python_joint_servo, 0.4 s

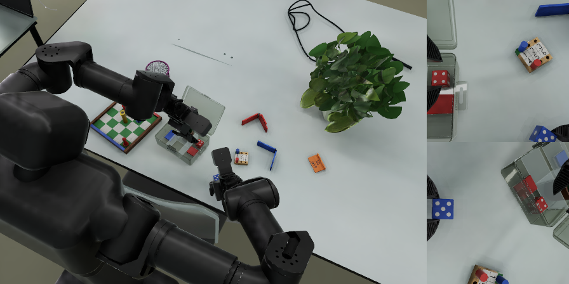R joints 155 -87 -127 -133 -70 32 0, 337 -268 51, 38 39 -84, 70 -71 -2, 21. L joints -84 6 -93 -96 32 70 -31, 447 -132 90, 22 -26 -94, -94 19 -28, 25. Camera -166 -492 1236, 46 23 -86, 44 -90 0
right.servo_j([2.699, -1.520, -2.210, -2.321, -1.227, 0.556, 0.002])
right.gripper.move(0.021)
left.servo_j([-1.469, 0.097, -1.621, -1.672, 0.566, 1.226, -0.543])
left.gripper.move(0.025)

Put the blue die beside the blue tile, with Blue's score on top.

right.servo_j([2.716, -1.496, -2.176, -2.341, -1.149, 0.325, 0.082])
right.gripper.move(0.010)
left.servo_j([-1.477, 0.330, -1.570, -1.755, 0.609, 0.920, -0.706])
